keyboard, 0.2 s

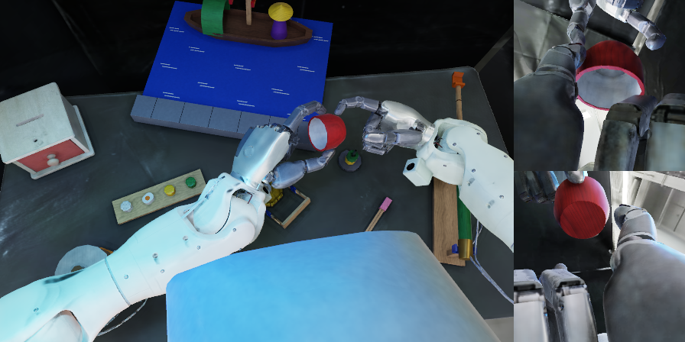R 175 583 307, -89 -26 -36, 44 -41 -80, 74, tips -52 -54 202, -50 -138 201, -20 -77 98, -1 -80 91, 17 -86 81. L 114 567 288, 90 26 36, -24 -41 88, 59, tips -54 65 199, -54 136 199, -20 75 101, 0 78 94, 18 84 83. Camera 791, 0 93 36, 100 0 0

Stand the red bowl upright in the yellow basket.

R> a1 r2 z2 L> r1 x43
